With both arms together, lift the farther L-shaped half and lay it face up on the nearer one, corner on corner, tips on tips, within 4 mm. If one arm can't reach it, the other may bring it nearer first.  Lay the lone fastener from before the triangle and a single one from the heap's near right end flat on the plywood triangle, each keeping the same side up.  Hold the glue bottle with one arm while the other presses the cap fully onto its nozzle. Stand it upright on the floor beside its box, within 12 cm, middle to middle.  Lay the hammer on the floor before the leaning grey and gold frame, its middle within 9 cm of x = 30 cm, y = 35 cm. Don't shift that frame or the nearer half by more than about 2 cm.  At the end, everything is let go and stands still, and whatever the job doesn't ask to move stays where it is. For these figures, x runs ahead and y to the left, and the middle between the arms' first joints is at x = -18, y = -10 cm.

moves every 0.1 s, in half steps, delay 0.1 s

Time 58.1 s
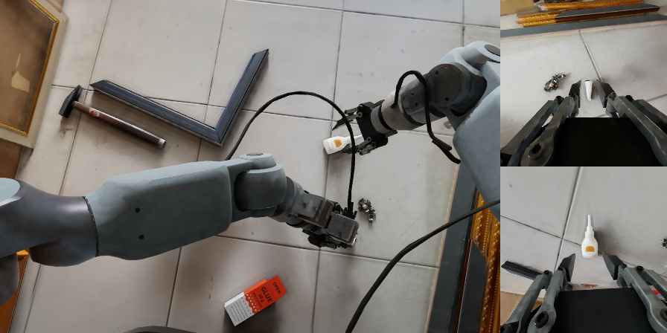C578 R544680299460592497531510406054e575567220 L550679244567567469458500409028e431575240

R506524499 L496532502
R506514502 L497518501
R503504502 L498508499
R502500504499500497460 L499502497501500498473
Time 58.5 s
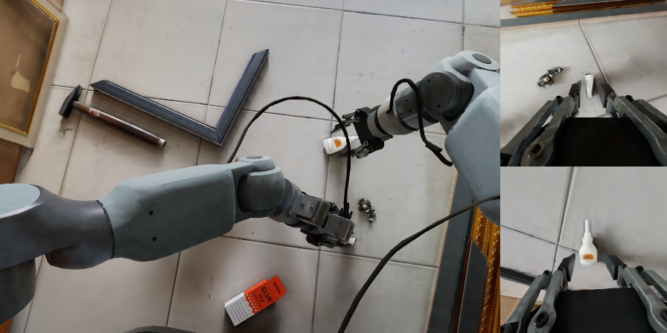C578 R544684298460592496531510405054e573567222 L549683244567568469459499409028e434576239

R502500504499500497460 L501502498501500498473
R501498503500500500460 L499502497500500500484
R504498500500500500468 L498502499500500500488
R504500500500500500468 L498502499500500500488
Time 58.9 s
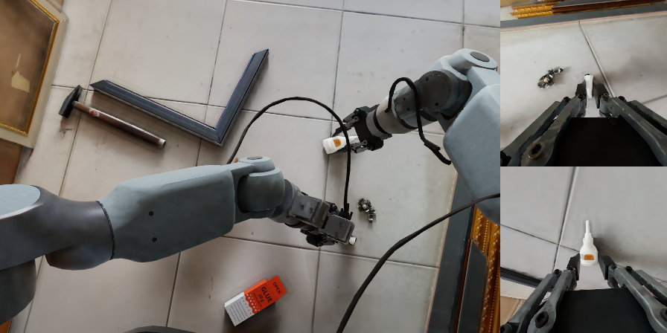C578 R544684299461592496531509405033e573567222 L550683244567567469458500409012e434576238

R502500501500500500468 L498502499500500500488
R501478503 L498480499
R499458502 L498460499
R498444503 L504438500
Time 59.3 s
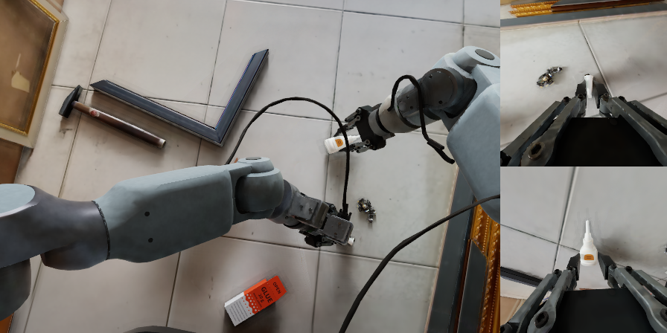C578 R545680299462592496531508405033e575566221 L548681243566568469459499409012e431575239

R494442501 L512428503
R493462503 L512452503
R495486504 L511476502
R497500498 L503492502
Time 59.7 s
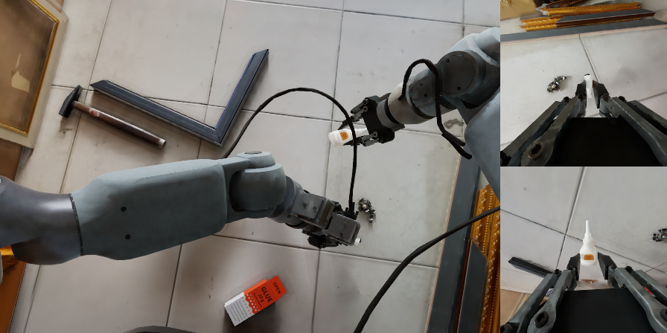C578 R544672299461592496532509406033e579566217 L549672243567568469458500409012e426573241

R499502497 L502494504
R499502497 L502494504
R499502497 L502494504
L502496504
L502496504
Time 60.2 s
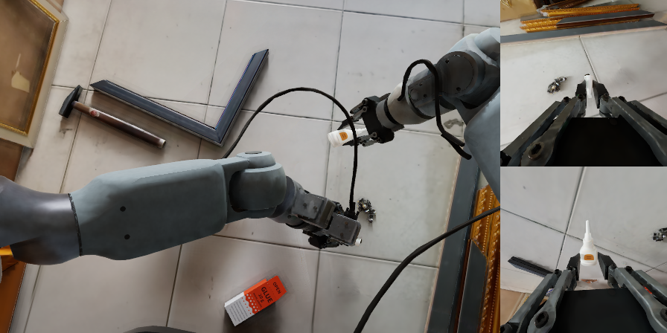C578 R544672299461592496532509406033e579566217 L549672244567567469458500409012e426573241

hold
hold
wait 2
R488500485510490499490 L488494497513510499490
R478500472522478500490 L475486494524520496490
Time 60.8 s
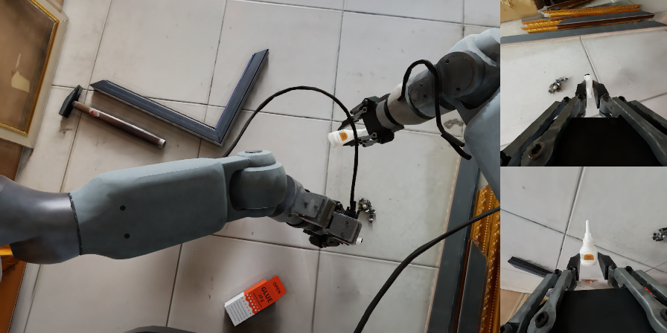C578 R544672299461592498533512406033e581567214 L548671244566568470456503410012e424572242

R472500463527474498490 L472480489527524496490
R467496467527474498490 L473478487527526496490
R462494466526472500490 L475476487529526495490
R465494466526472500490 L474478488529526495490
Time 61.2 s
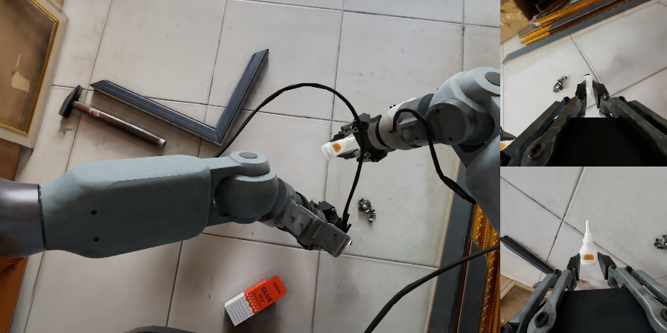C578 R539672292462592509550528418033e588569202 L542668244563573474442523422012e418568245

R469496463526474500490 L473478483527526496490
R467496462526474500490 L474478486527524496490
R465496461526474500490 L474478486527524496490
R465496461526474500490e534480465 L474480486527526496490
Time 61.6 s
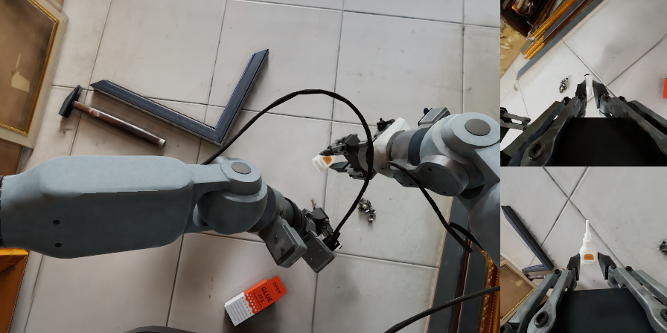C578 R533672285460590520564542436033e594567192 L536664242561576478430538440012e411563249

R467496462524474499490e534476472 L473480487529526495490
R470498462525474497490 L473478487529524495490
R465496461526474500490 L472480484527524496490
R468498458523474501490 L472480484527526496490
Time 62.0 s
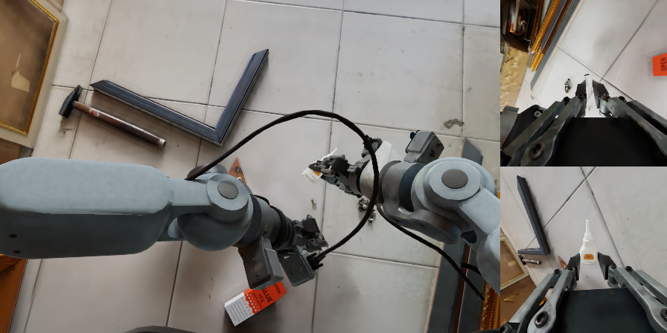C578 R527671278457585529574552458033e599564185 L530660240560579484423551463013e405558251

R470498462524476499490 L471480486527526496490e470480502
R469498463524476499490 L472480484527524496490e471482501
R467498460524474499490 L472480484527524496490
R470498462526476500490 L472480484527524496490
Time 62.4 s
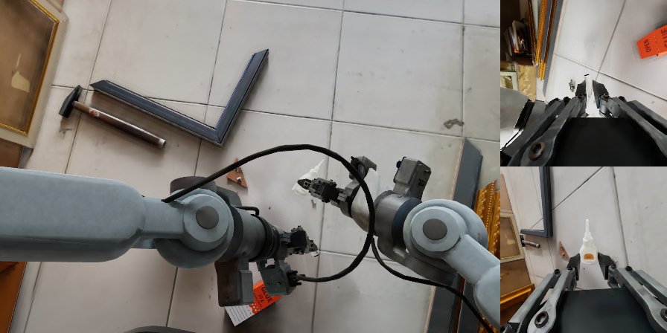C578 R521670271452580537581556482033e602562180 L524656239559580490420558489013e400554252

R471498460524476499490 L471480486527524496490
R472500458524474499490 L470480483525524497490
R470498462526474500490 L471480486527524498490
R473502461524476499490 L471480486528526497490
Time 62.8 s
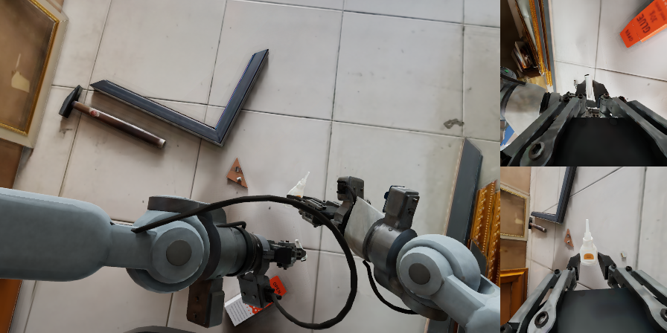C578 R515670264445572543582557509033e604560177 L518652238560580497421560515013e395548253

R474502459523476498490 L469482485527526496490
R475502461523476498490 L469484485525524497490
R474502462524476499490 L469484485525524497490
R475504461524476499490 L469484485527524496490e470480491
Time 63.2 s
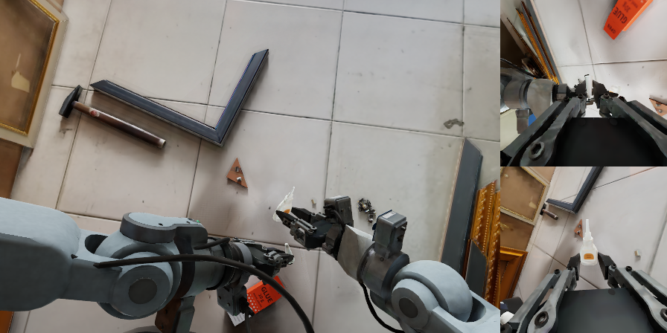C578 R509669257438565545579552534033e604560175 L512648236562578502428556541013e390543254

R475504461524476499490 L468484487527524496490e470482488
R473502461524476499490 L469484482525524497490
R473502461524474499490 L468484484525524497490
R473504461524474499490 L468486487525524497490
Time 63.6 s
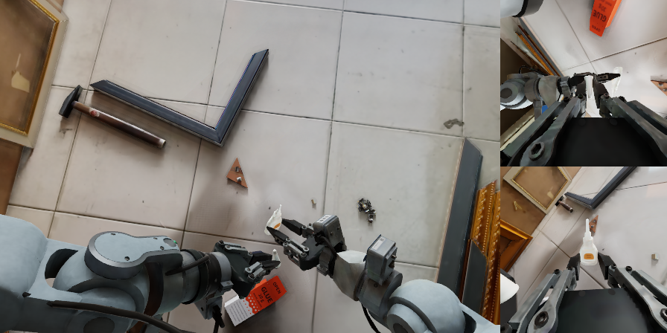C578 R504669249431556545571542557033e603561175 L506645234565576507439546564013e384539252

R474504462523476498490 L466488486525524497490
R473504464524476499490 L466488486527524496490
R472504463524476499490 L465492485525524497490
R474506462524476499490 L462496485525524497490
